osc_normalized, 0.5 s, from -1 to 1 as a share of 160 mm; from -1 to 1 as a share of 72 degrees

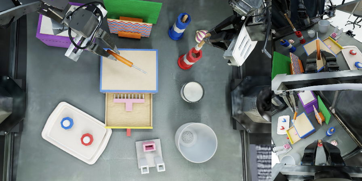R 173 -205 239, 23 55 -80, 85 -52 -11, 10. L 139 42 182, -46 -74 -50, -85 53 0, 12. Camera -5 -1 700, 8 -3 -100, 0 -100 3

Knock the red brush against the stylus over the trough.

[0.050, 0.055, -0.162, 0.057, -0.044, -0.005, 1.00, 0.000, 0.000, 0.000, 0.000, 0.000, 0.000, 1.00]
